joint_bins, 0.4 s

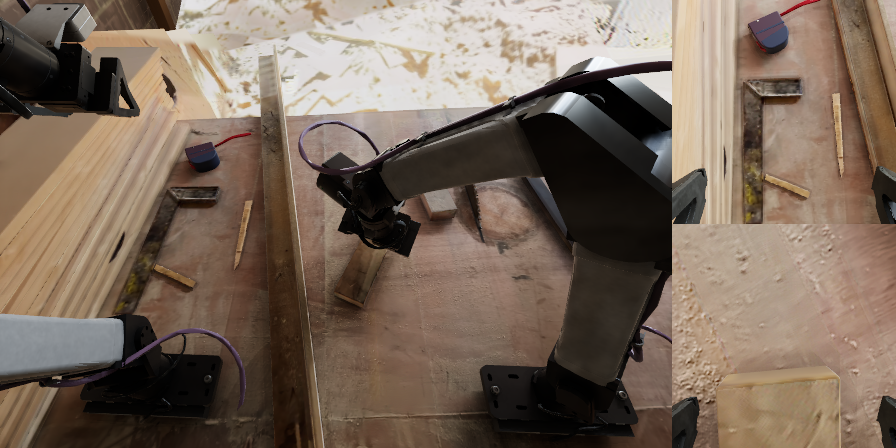R joints 50 113 67 -38 21 72, 283 -60 25, 34 -15 -93, -40 -92 0, 89. L joints 13 73 89 -75 6 11, 282 347 318, 52 1 -85, 0 -100 -1, 89. Camera -83 3 562, 59 4 -81, 4 -100 -2

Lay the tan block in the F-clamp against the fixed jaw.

128 128 129 127 128 129 213 128 128 128 128 128 128 254
